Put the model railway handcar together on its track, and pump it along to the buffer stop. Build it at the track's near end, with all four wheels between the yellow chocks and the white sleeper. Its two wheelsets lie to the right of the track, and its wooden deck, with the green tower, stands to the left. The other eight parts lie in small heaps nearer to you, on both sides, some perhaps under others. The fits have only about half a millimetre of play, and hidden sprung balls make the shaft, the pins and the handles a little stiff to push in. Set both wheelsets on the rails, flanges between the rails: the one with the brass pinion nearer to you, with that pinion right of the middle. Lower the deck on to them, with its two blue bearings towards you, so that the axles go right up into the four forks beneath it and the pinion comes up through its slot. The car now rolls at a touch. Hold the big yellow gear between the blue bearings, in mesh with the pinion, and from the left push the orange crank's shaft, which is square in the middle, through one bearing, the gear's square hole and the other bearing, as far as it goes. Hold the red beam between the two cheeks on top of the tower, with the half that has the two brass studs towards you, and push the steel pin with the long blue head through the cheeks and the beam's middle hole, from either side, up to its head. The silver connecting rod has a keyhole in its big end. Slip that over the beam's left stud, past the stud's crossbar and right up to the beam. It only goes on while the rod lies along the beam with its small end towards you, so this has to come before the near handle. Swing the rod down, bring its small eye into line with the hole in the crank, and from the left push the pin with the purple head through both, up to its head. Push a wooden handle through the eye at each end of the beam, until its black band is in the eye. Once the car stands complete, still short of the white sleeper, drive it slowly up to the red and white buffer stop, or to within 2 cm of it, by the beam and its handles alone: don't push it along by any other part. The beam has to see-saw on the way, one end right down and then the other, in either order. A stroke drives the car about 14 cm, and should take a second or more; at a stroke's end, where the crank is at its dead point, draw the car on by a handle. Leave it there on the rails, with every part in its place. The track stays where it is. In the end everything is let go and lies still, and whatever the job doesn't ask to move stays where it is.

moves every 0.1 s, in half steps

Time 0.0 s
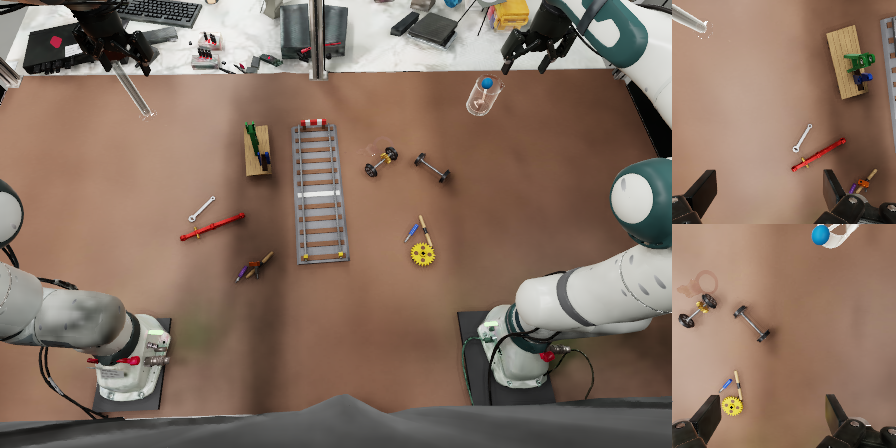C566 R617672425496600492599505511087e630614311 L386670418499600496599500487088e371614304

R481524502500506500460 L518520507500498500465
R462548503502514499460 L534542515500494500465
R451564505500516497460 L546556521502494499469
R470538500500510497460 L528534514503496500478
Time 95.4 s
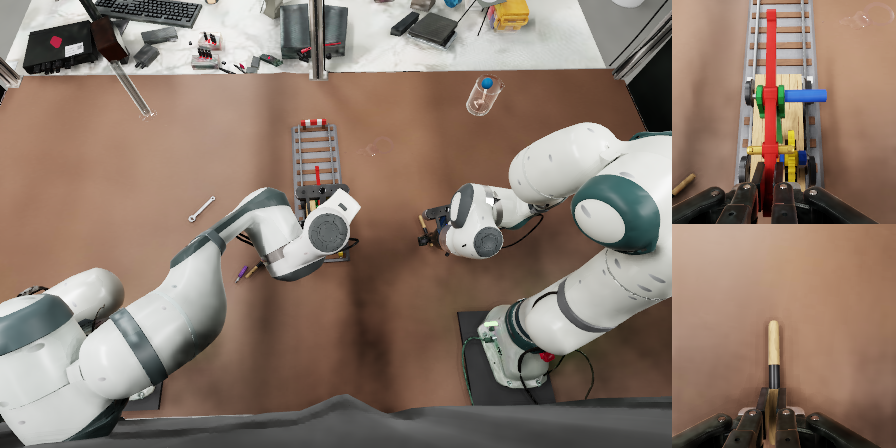C566 R580778363489591541597502523009e617616314 L497734354495589546600501509010e414633253

R495424504496496495490
R487392510494492492490
R489392508492486489490e595470370
R474408515484478482490e585484390
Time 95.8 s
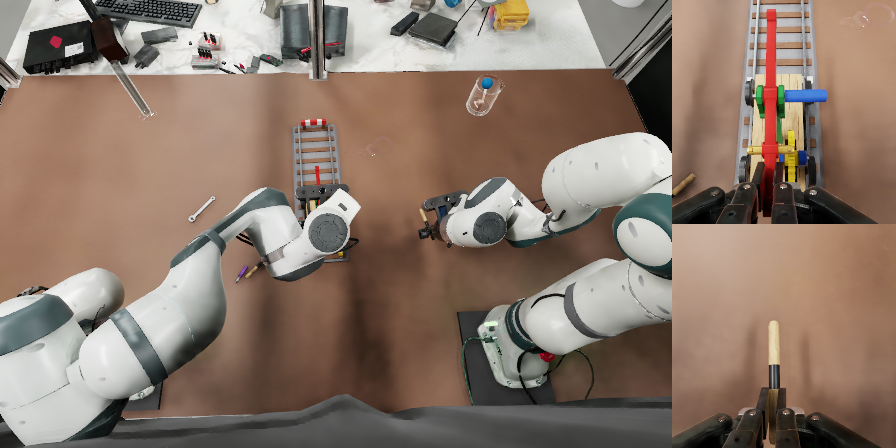C566 R578765364491592538596498527009e626613303 L497734354495589546600501509010e414633253

R457396530477470480490e591490405
R452400536472460476490e582492430
R450410530461452472490e565496460
R441422525452446473490e540500490
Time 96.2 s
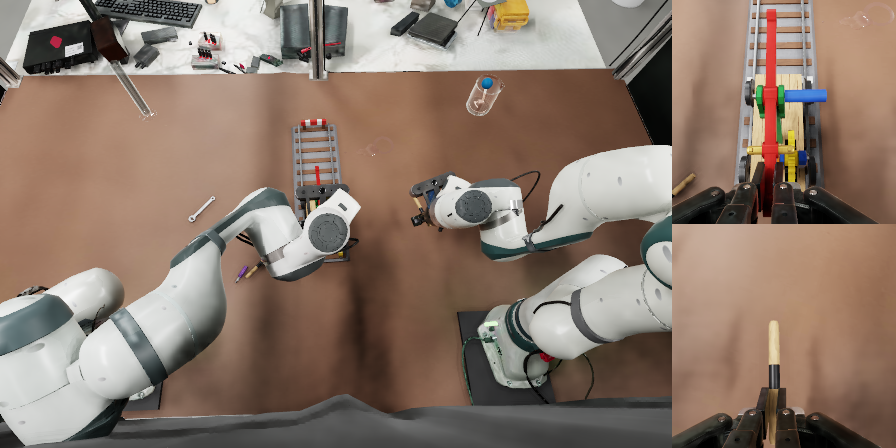C566 R573756372498593537593488535009e631612298 L497734354495589546600501509010e414633253

R428430517445440477490e514502512
R417436510441434479490e491502524
R408442507441432485490e470504533
R400446511444430492490e451506538
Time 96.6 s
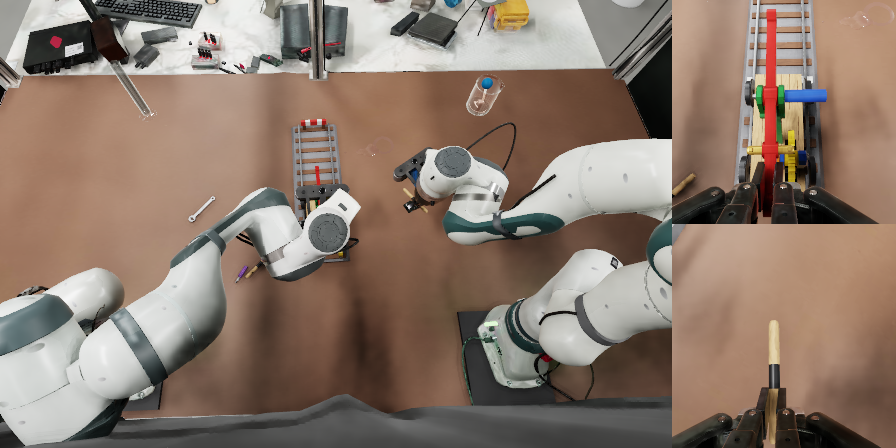C566 R568750377504597523583484553009e631612299 L497734354495589546600501509010e414633253

R396448516450430500490e438508537
R400450523460434507490e437510533
R409452529468440511490e442510529
R421460532481450515490e454510525
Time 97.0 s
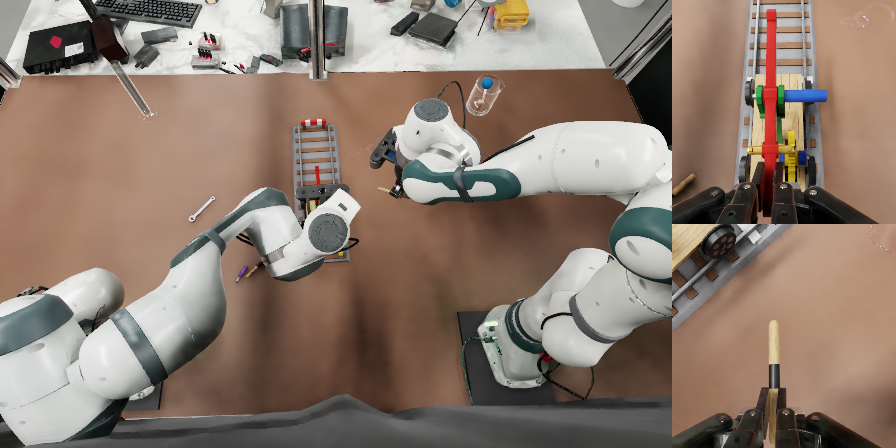C566 R550741382498600499553502585009e620613305 L497734354495589546600501509010e414633253

R441468535491462517490
R457474530497468520490
R458472527499468521490
R454472532501468522490
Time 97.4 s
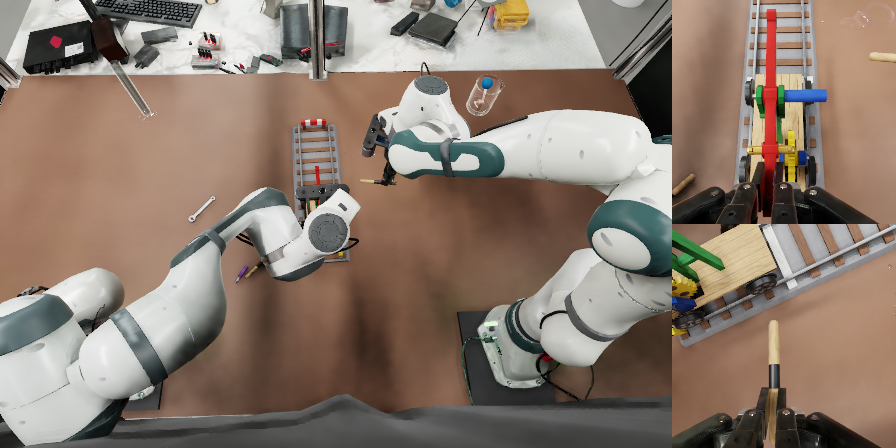C566 R540735388485599495529510595009e616615308 L497734354495589546600501509010e414633253

R455476529504470522490
R457474530507472525490
R459472529508474527490
R461474527509474526490
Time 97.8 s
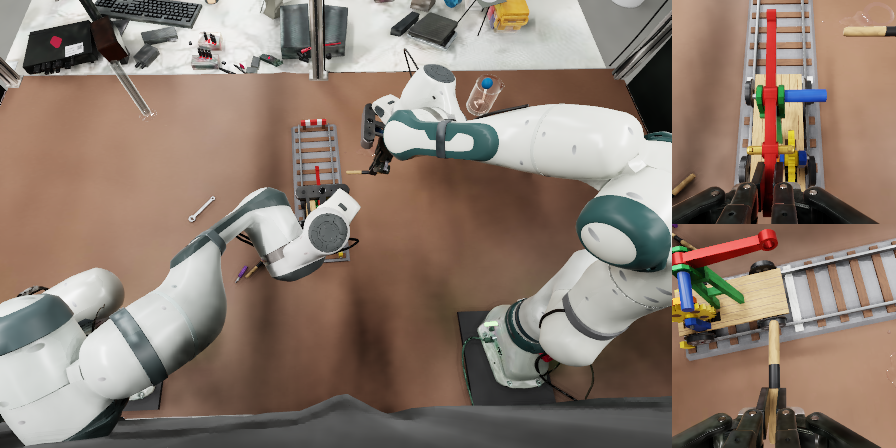C566 R532731393472596494510509599009e614616310 L497734354495589546600501509010e414633253

R458476527511476524490
R455484519510482520490
R458492514509488516490
R470498510506492511490
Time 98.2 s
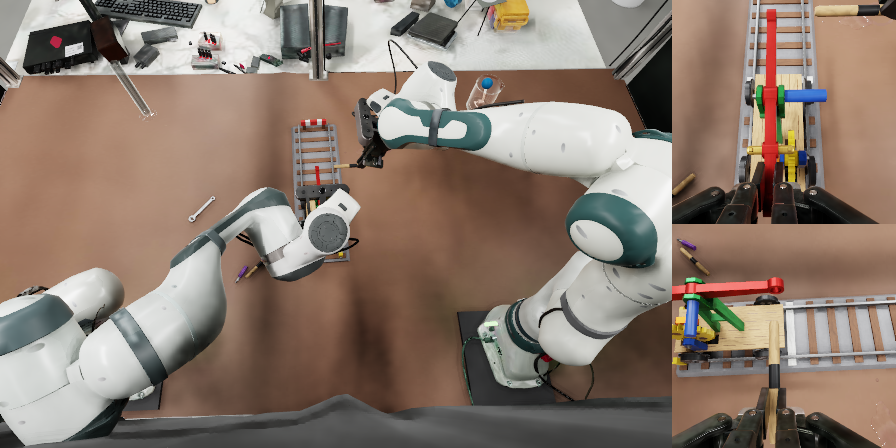C566 R523729397459591496494502600009e611617312 L497734354495589546600501509010e414633253

R478502507502496506490
R484502505
R481502502
R483502501
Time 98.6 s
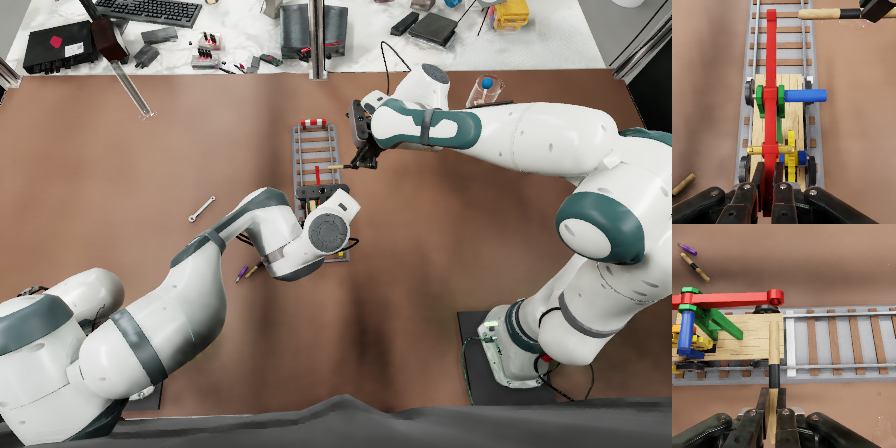C566 R519730397457590495493502600009e608618313 L497734354495589546600501509010e414633253

R487500502504500502490
R488500504
R488502501
R491502502
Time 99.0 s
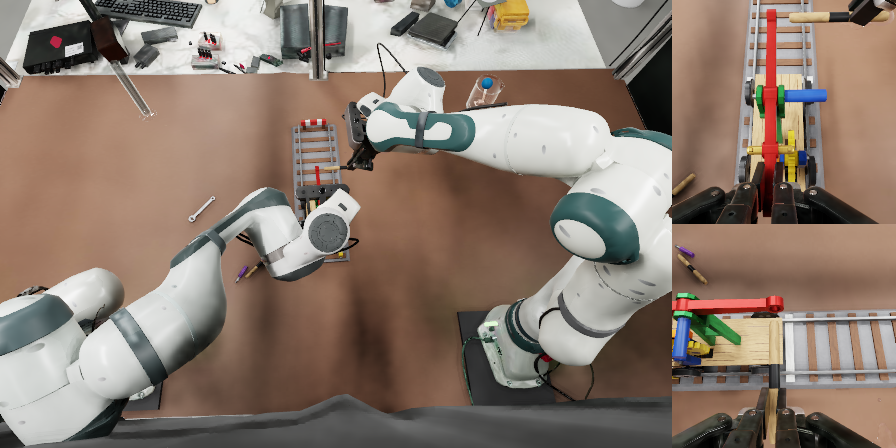C566 R517731397457590496493501600009e607619313 L497734354495589546600501509010e414633253

R495498504
R497494502
R500494503
R500494503
R500494503
R500494503
